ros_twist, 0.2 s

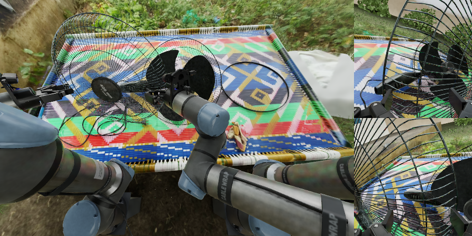R 455 77 333, 71 57 -41, 52 -82 -24, 88. L 479 459 304, 63 -71 -31, -62 -70 36, 88. Camera 87 -5 754, 48 0 -88, 0 -100 0

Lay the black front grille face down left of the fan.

right_twist: {linear: {x: 0.011, y: 0.057, z: 0.002}, angular: {x: 0.03, y: -0.26, z: 0.10}}
right_gripper: {position: 0.087}
left_twist: {linear: {x: -0.013, y: 0.058, z: 0.011}, angular: {x: 0.02, y: -0.26, z: 0.07}}
left_gripper: {position: 0.088}
